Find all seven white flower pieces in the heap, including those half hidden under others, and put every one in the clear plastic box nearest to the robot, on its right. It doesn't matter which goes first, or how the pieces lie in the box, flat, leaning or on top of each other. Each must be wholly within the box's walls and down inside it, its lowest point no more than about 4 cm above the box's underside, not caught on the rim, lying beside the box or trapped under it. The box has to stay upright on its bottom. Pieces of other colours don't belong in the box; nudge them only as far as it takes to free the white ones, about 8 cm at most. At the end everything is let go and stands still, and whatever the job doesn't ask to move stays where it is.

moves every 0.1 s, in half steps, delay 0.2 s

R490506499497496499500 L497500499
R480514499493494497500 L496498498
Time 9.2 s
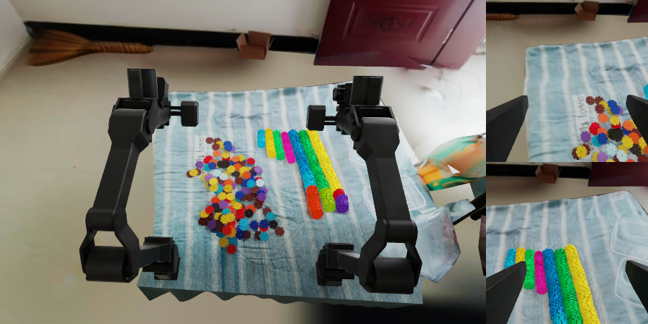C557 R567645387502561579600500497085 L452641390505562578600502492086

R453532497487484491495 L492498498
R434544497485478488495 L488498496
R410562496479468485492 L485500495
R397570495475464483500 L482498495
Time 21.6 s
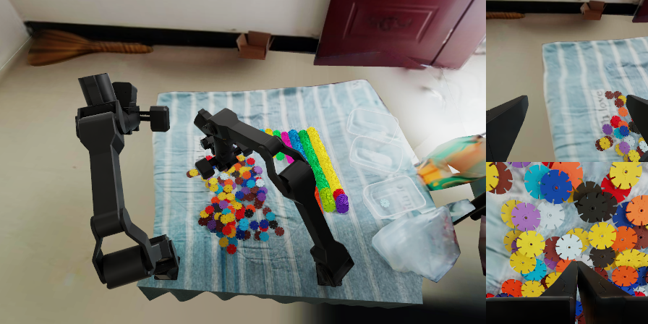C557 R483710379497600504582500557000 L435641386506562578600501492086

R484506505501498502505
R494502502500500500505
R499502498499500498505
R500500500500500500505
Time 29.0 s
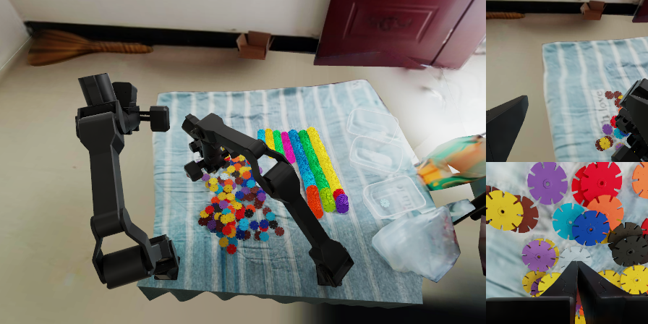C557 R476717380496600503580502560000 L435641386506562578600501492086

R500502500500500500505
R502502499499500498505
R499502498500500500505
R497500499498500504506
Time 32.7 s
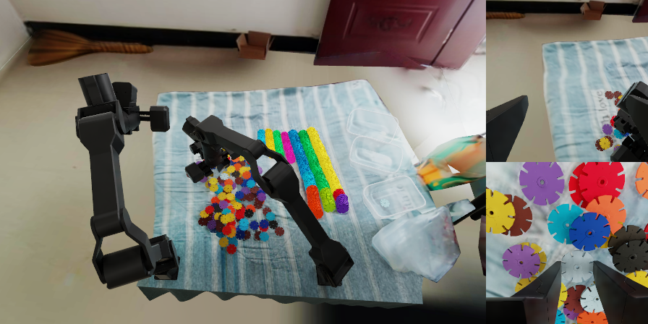C557 R477718381497600504580500560025 L435641386506562578600501492086

R505490497
R505478490
R507468493
R503462493
R501474497
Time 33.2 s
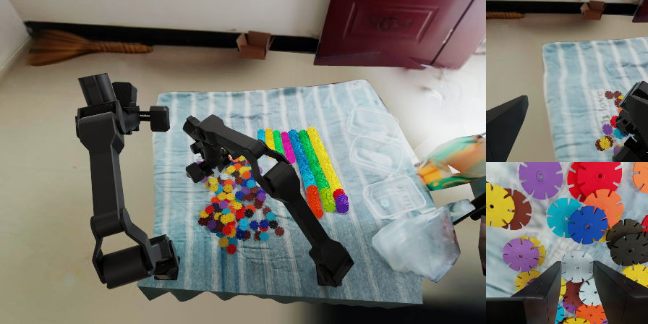C557 R479715380498600503580500560025 L435641386506562578600501492086

R500488500
R498496501
R498496501
R498494501
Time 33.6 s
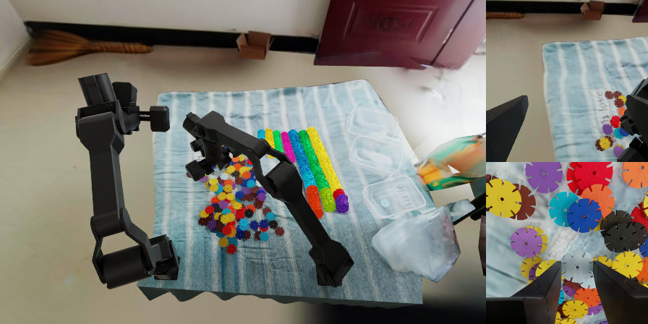C557 R479713379498600504580500560025 L435641386506562578600501492086

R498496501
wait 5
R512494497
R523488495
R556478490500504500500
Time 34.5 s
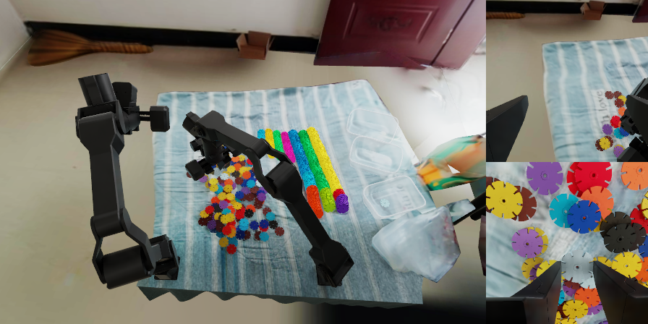C557 R479712379497600504580500559025 L435641386506562578600501492086

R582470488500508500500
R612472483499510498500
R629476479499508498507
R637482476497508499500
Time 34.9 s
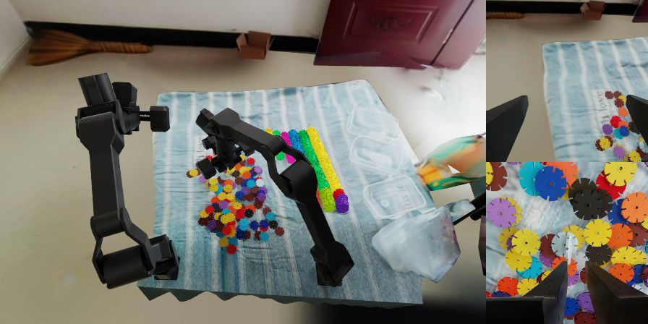C557 R494706377498600504583500555022 L435641386506562578600501492086

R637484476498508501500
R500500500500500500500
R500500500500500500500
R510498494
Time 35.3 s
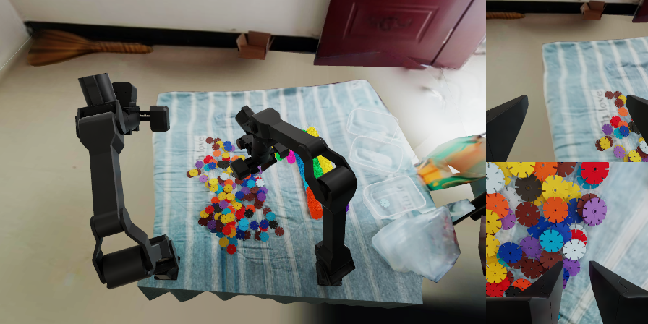C557 R515703375498600503585500552022 L435641386506562578600501492086

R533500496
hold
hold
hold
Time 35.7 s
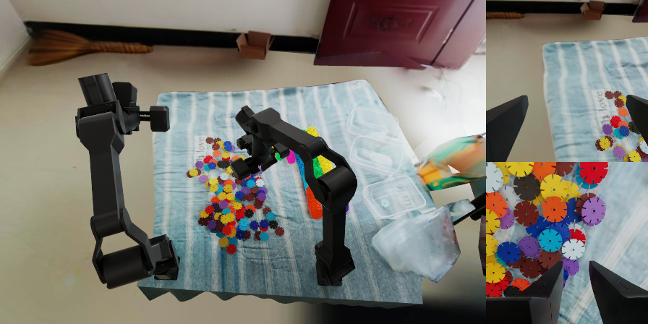C557 R515703373498600503585500552022 L435641386506562578600501492086

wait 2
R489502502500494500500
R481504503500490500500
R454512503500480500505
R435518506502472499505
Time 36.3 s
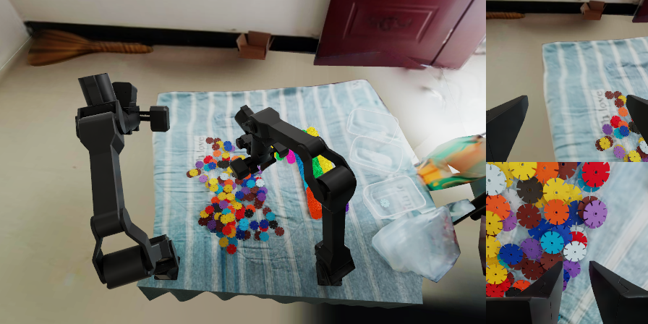C557 R514703374498600504584500554022 L435641386506562578600501492086

R411526509502462499517
R395530515502456499513
R409526513502452499506
R429524508503450498500
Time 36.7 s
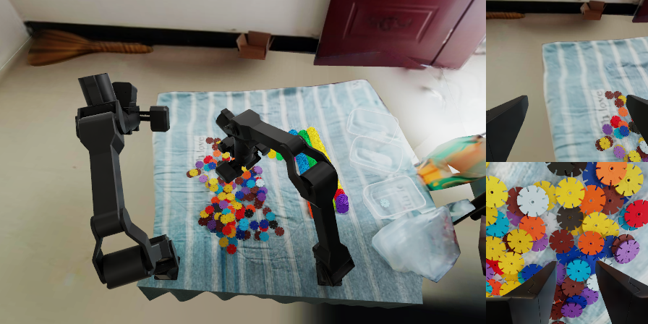C557 R497708376496600504568500573042 L435641386506562578600501492086

R459516507503464498500
R478514502501478497500
R494506502499492498500
hold
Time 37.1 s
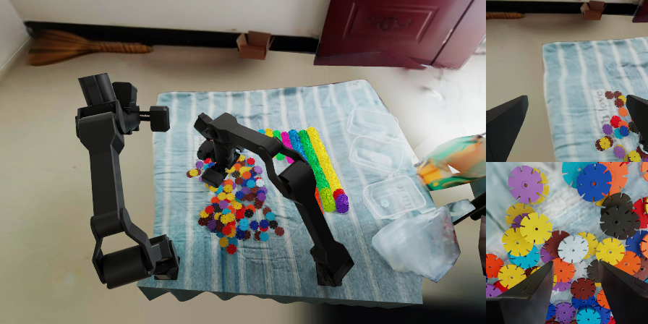C557 R486711377496600504547498588037 L435641386506562578600501492086

hold
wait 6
R497508499494500506500
R496518500489500512500
R496522498485500514500
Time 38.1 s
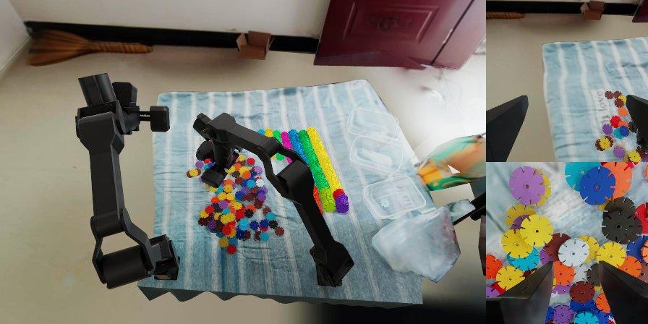C557 R486712377496600503546500589037 L435641386506562578600501492086

R494522499487498513500
R497520499493500507500
R499518498
R499512498
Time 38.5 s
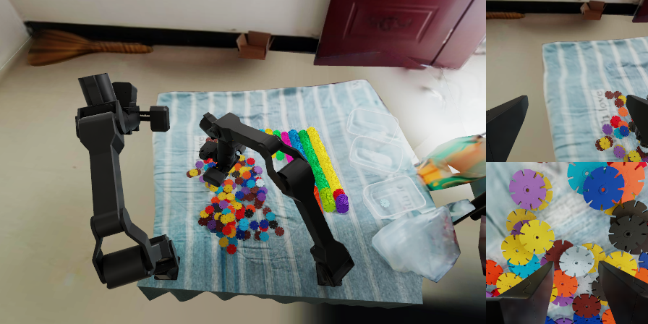C557 R485716377486599494546511588037 L435641386506562578600501492086

R500504500
hold
hold
hold
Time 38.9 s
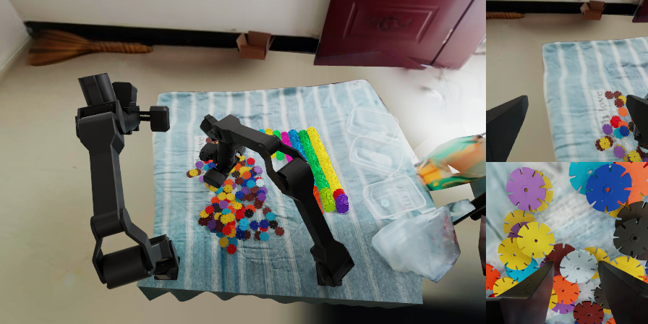C557 R485717377487599494546511588037 L435641386506562578600501492086

hold
R500502500500500500496
hold
R501500502500500500485
R500500500500500500491
R502502499500500500494
hold
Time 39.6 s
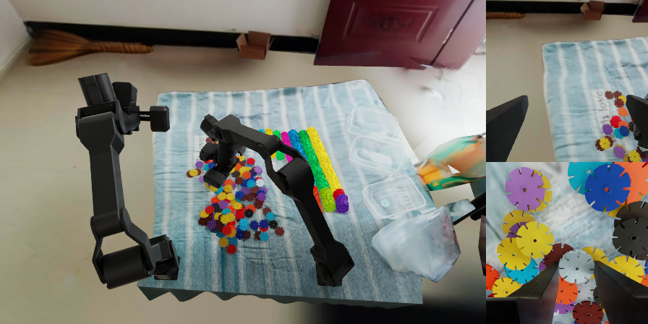C557 R485717377487599494546511588027 L435641386506562578600501492086

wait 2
R501494497500500500506
R502488499
R503484498
R502480499
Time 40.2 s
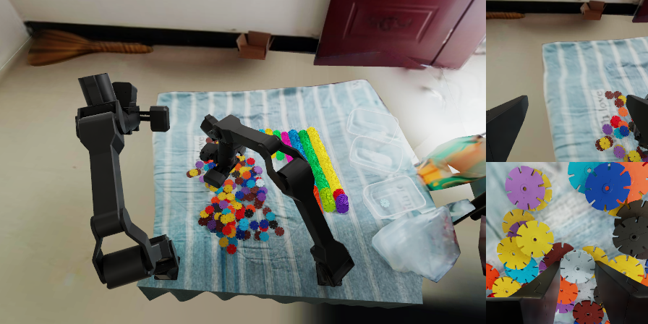C557 R485717376487599494546511588027 L435641386506562578600501492086

R500486500
R500494500
hold
hold
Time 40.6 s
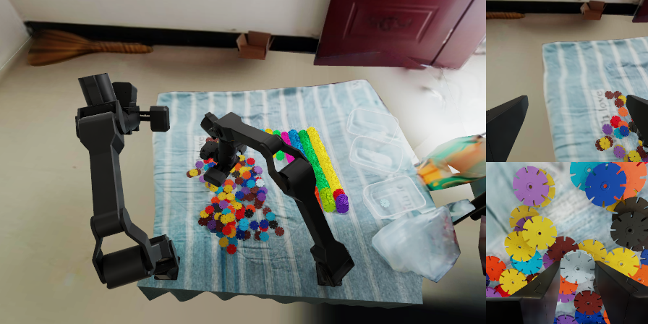C557 R486714376487599494546511588027 L435641386506562578600501492086

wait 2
R511492498500502500500
R524488497500504500500
R555476493501512497500
R582470488500518496500
R611468484500522496500
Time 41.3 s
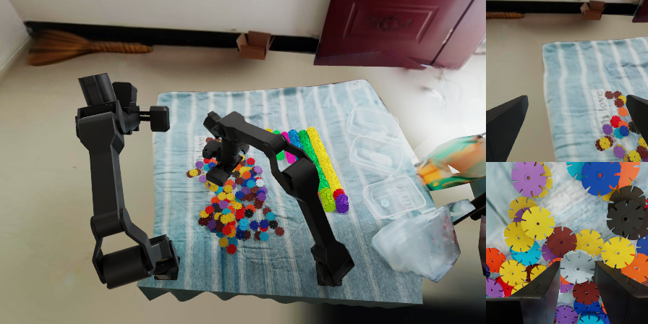C557 R491712375487599495549511587027 L435641386506562578600501492086

R626472478501522497500
R637476476500522496500
R638480478500520496500
R638482478500522496500
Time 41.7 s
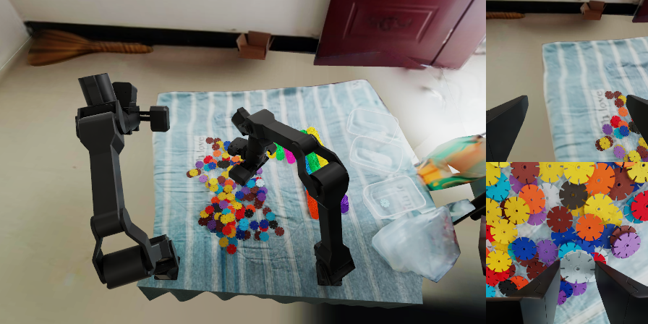C557 R515705372489599497562510578027 L435641386506562578600501492086

R638482478501522497500
R637484476500522496500
R637484476500522496500
R637484476500524496500
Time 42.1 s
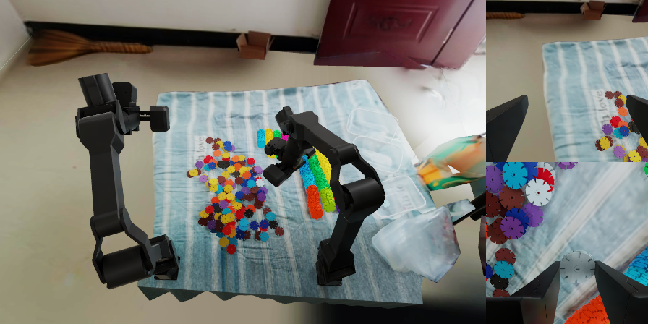C557 R543701367491600498574508567027 L435641386506562578600501492086

R639484475500524496500
R638484478501522494500
R637484476500522496500
R638486478501524497500
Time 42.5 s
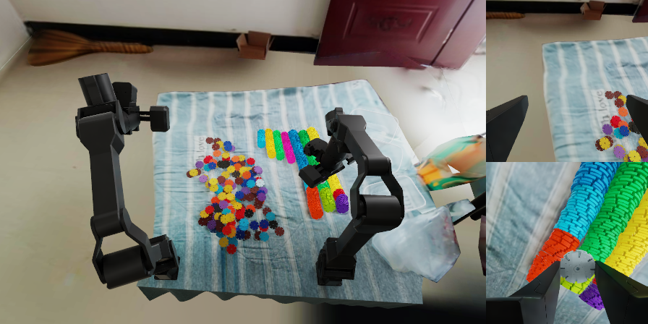C557 R571698363493600499584506554027 L435641386506562578600501492086

R638488478500522496500
R637494476500522496500
R638496478500522496500
R629524479500522496500
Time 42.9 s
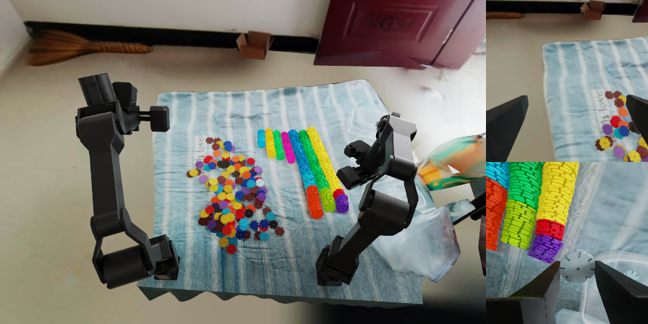C557 R599696358496600500592504540027 L435641386506562578600501492086

R617548479500520496500
R569578489499512498500
R527590497
R503574501
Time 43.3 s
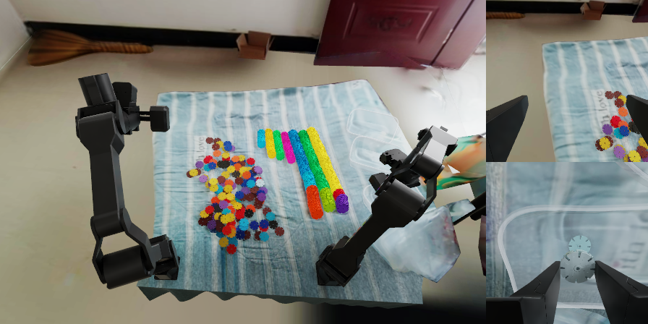C557 R621704354498600501596501527027 L435641386506562578600501492086

R500546500
R500520500500500500514
R498510501500500500514
R501502502502500499509
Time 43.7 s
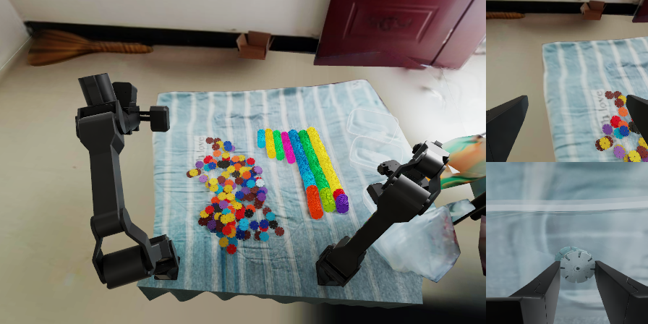C557 R621715354498600500596502527030 L435641386506562578600501492086

hold
hold
hold
hold
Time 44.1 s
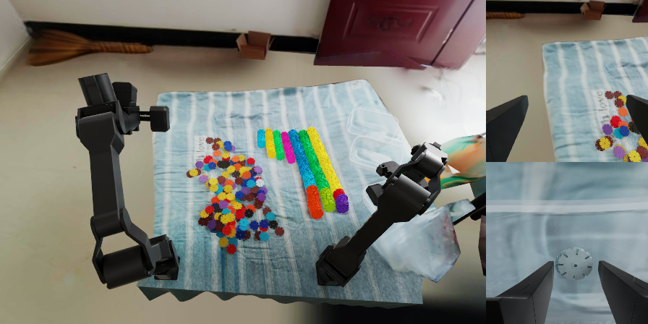C557 R621716354498600501596502527038 L435641386506562578600501492086

hold
R500486500500498500500
R500476500
R498444501500492500500
R497420499501490502500
R460414504501484502494
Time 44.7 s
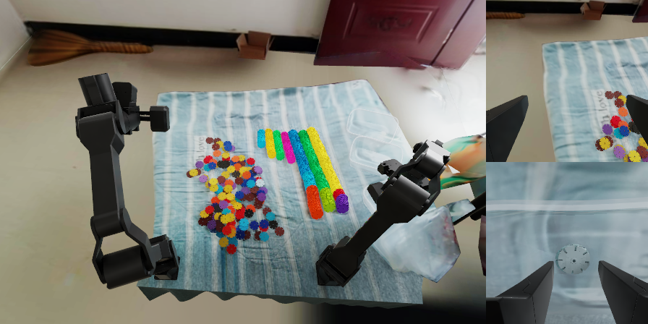C557 R622711354498600501596501529038 L435641386506562578600501492086

R424422511503480501494
R389456516503480501492
R375486516501484502500
R366504517500484500494
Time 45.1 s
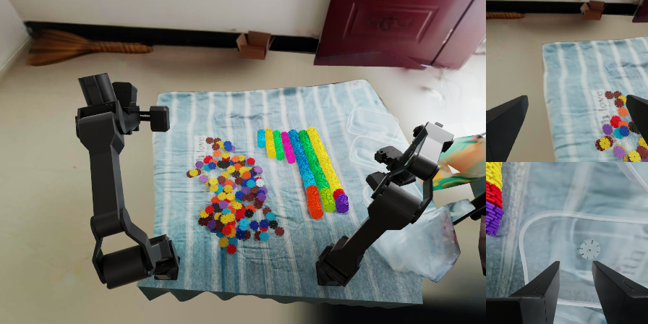C557 R608695356497600502591502541031 L435641386506562578600501492086

R369506518502484499500
R369512518500484500500
R369512518501484502500
R369512518503484501493
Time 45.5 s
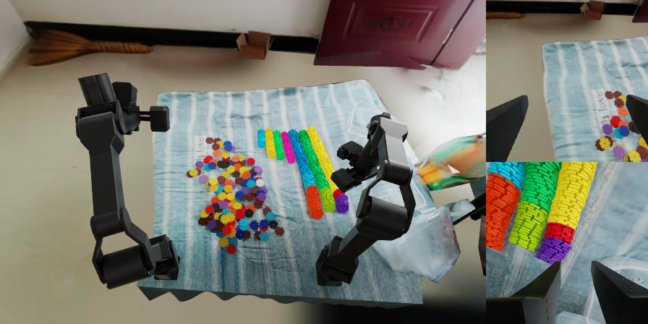C557 R581697360497600502586502551025 L435641386506562578600501492086

R370514517502486499493
R369516518500484500500
R369514518500484500500
R370512519503484501493
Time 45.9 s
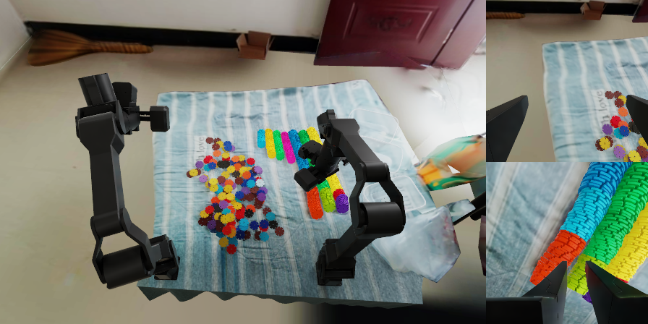C557 R555699364497600502580501561017 L435641386506562578600501492086

R369514518503484501493
R370516519503486501492
R370518519500486500500
R372522518502484499500
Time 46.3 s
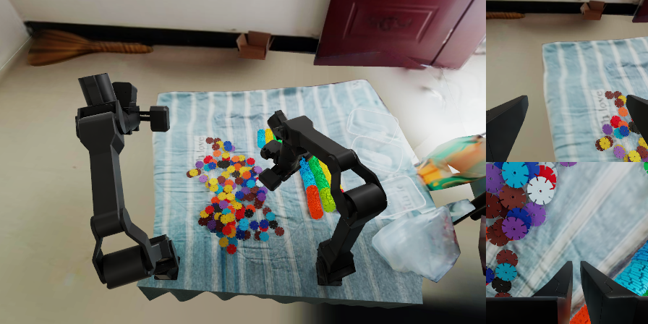C557 R528703367497600503572500570005 L435641386506562578600501492086

R373528517503484501505
R391532515501486502505
R407532514501486502505
R440526510500492500505
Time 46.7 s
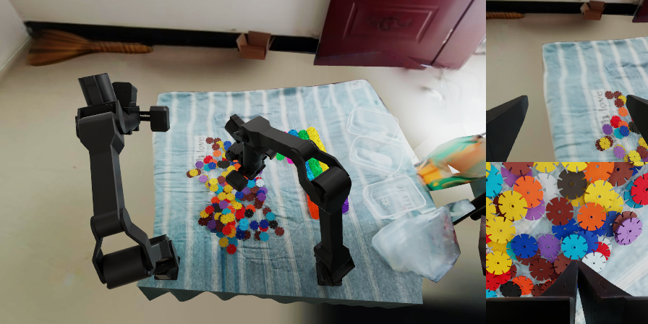C557 R504708371497600504564499577000 L435641386506562578600501492086

R462516508502496499505
R485506503500498500505
R496502500500498500505
R500500500500500500505
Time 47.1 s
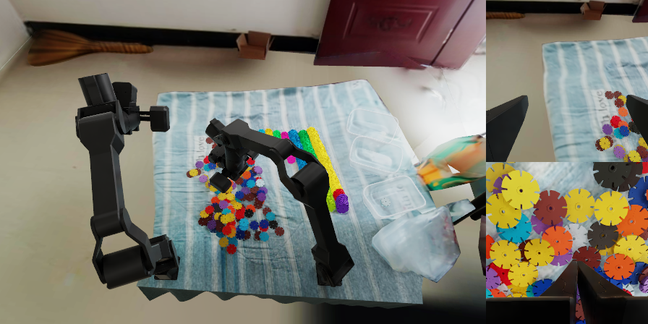C557 R495712372497600504561499580000 L435641386506562578600501492086

R501500502500500500505
R500502500500500500505
R496506505500500500505
R495510510498500501505
R492514517498500501505
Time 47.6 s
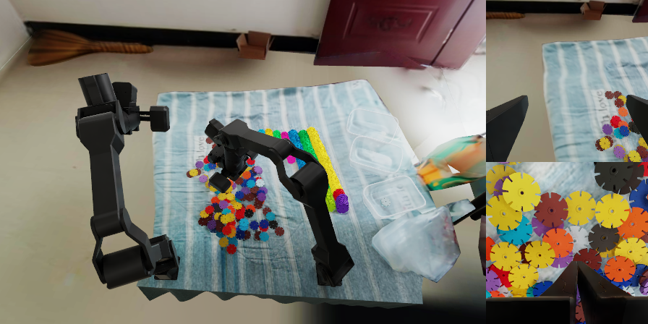C557 R495713372497600504560499580000 L435641386506562578600501492086

R489516519498500501505
R491518515498500501505
R494518509498500501505
R498516504498500501505
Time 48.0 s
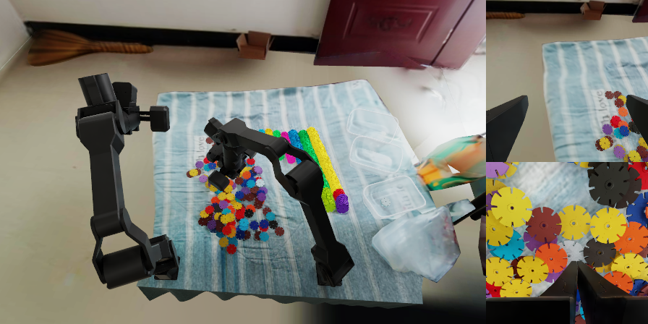C557 R493716375496600502560500580000 L435641386506562578600501492086

R499514503500502500505
R500508500500500500505
R500504500500500500505
R500502500500500500505
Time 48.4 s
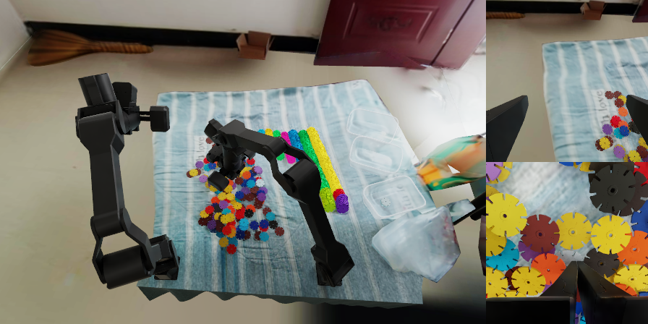C557 R493718376496600502561501580000 L435641386506562578600501492086

R500502500500500500505
R500500500497500502506
R501502497492500505506
R496500498492500505510
R494500494492500505510
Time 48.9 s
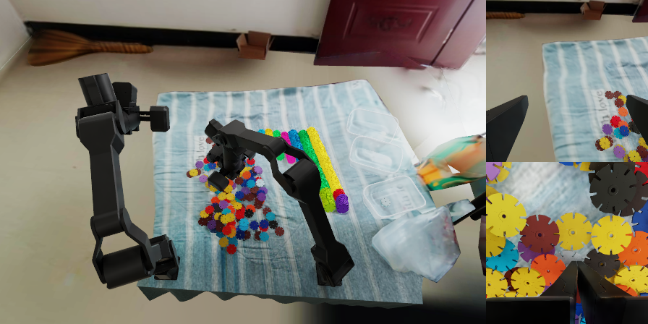C557 R493718376494600500561503579000 L435641386506562578600501492086

R494502490498500501514
R495502492505500497508
R494502490506500494514
R495500492505502497508
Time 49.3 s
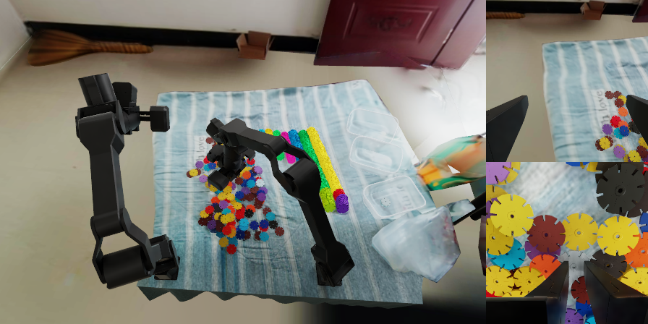C557 R491718374493600499560505580019 L435641386506562578600501492086

R496502493510500494507
R498506497516500488500
R498504497511500491507
R498504494501500497507
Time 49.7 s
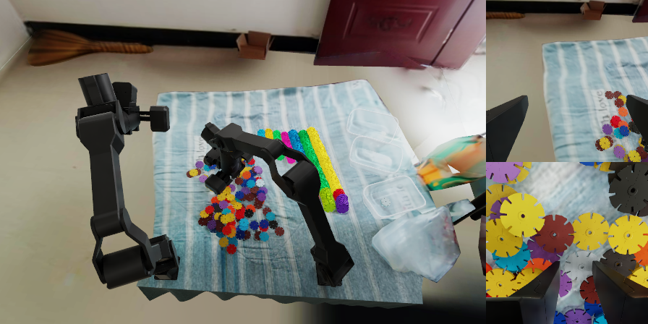C557 R491718373498600507560496580027 L435641386506562578600501492086

R497504492497500502509
R496504493497500502505
R497498495495500503505
R498490494492500505500
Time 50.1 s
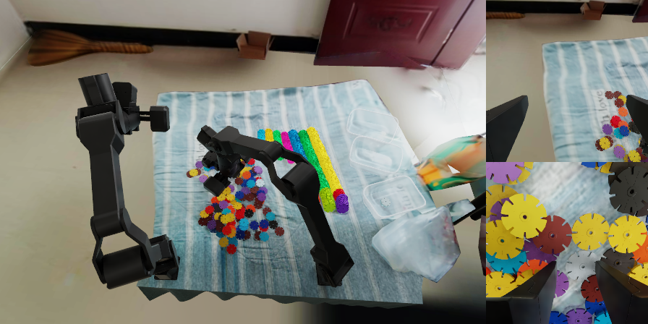C557 R490718373499600508561494579035 L435641386506562578600501492086

R506494506492500503500
R516498521
R510504515495500503500
R503510505491500508500
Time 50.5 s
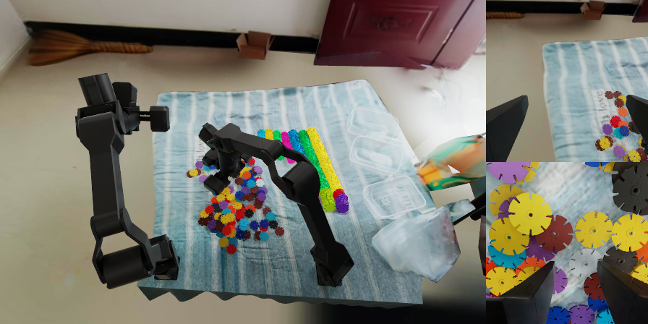C557 R491717374497600503561499579036 L435641386506562578600501492086

R501508502493500507510
R503504505497500502510
R505504504499500498509
R505504504
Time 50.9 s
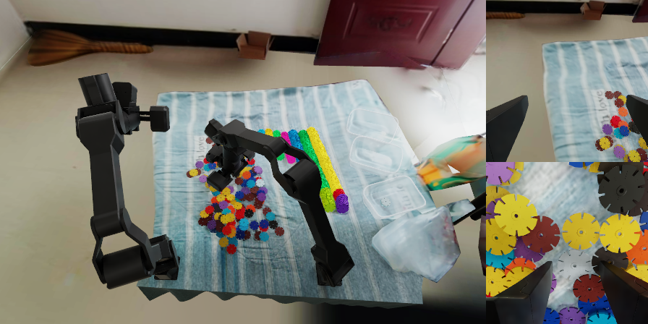C557 R491718375493600500561505579045 L435641386506562578600501492086

R504498502504500495500
R501494502508500495500
R503496501507500496500
hold
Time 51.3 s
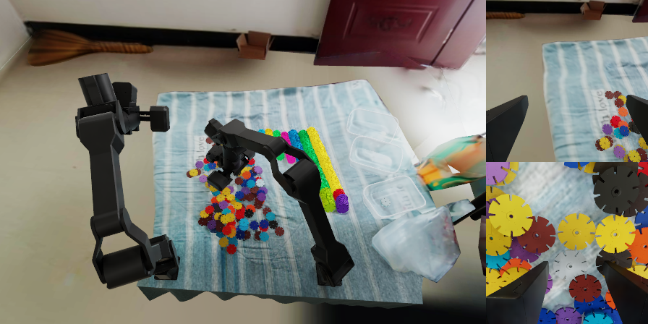C557 R492718375496600502560500580047 L435641386506562578600501492086

hold
hold
hold
R495504496500506500488
R493506493500514500488
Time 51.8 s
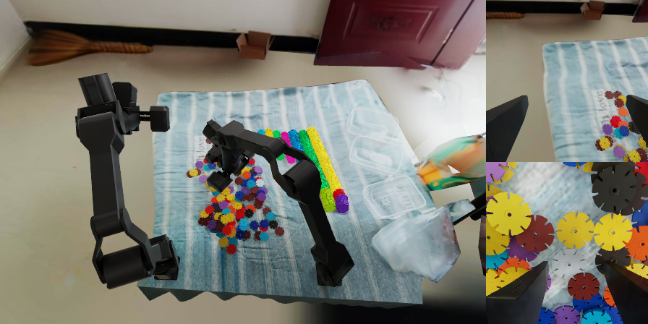C557 R492717375497600504560499580047 L435641386506562578600501492086

R495510492500512500494
R497512495498506501507
R499508498
R500504500
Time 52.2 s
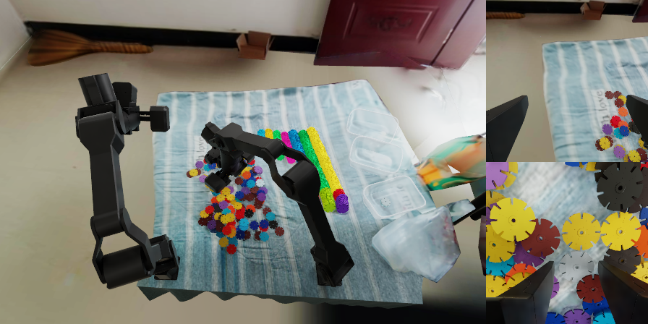C557 R491719374496600504566499576036 L435641386506562578600501492086

hold
hold
R503504501
hold
R500504500
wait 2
R502504499
hold
R500504500
hold
R501502502497500502500
R501502502497500502487
R503504501497502499487
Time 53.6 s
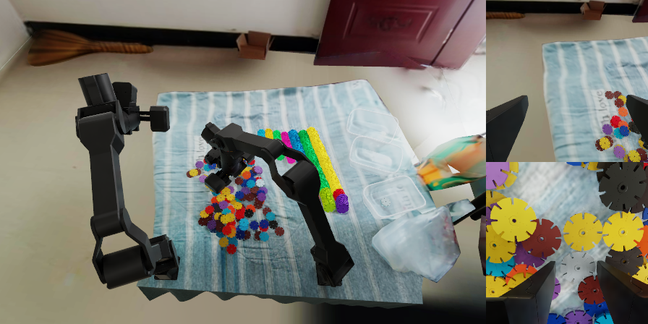C557 R491719374496600503566500575035 L435641386506562578600501492086

hold
hold
hold
hold
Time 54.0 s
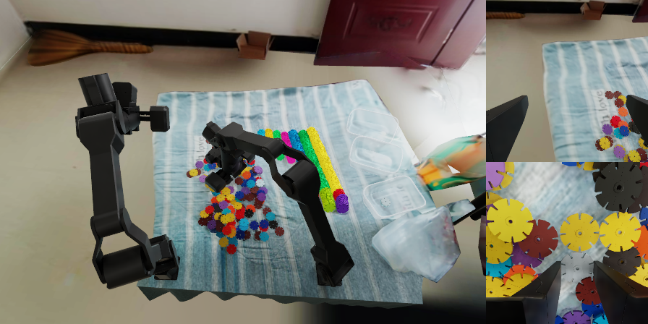C557 R492719375496600503566501575025 L435641386506562578600501492086

R496496498
R495488496
R500484496
R501482497
R502488499
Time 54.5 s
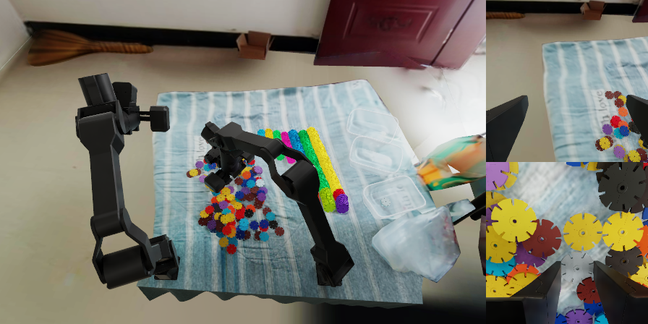C557 R491718374497600502566500575025 L435641386506562578600501492086

R502494499
hold
hold
hold
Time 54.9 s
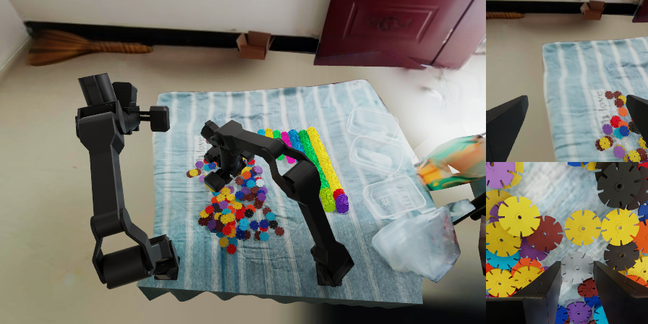C557 R491716374497600502566500575025 L435641386506562578600501492086

hold
hold
hold
R511494498
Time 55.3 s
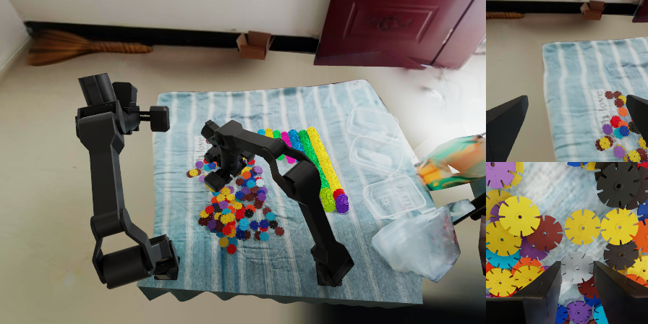C557 R491716374496600502566501575025 L435641386506562578600501492086

R522490498500502500500
R551478494500508500500
R575470490500512500500
R605468485499516498500
R620468483499516498500
